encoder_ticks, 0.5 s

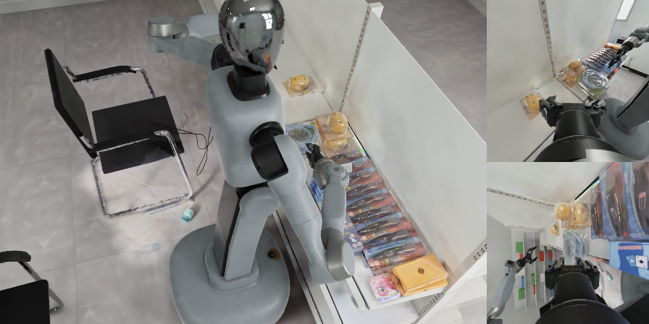R joints -44 46 -37 114 125 -24 19, 279 114 134, 7 89 -44, -4 -44 -90, 35. L joints 150 -39 -99 -98 -42 2 67, 260 503 212, 53 -52 -67, -70 -72 -1, 102. Camera -308 -945 1432, 19 62 -76, 96 -29 0
1550,2570,1633,3347,3465,1772,2261,35,3753,1603,925,935,1569,2068,2810,102

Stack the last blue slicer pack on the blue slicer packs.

done
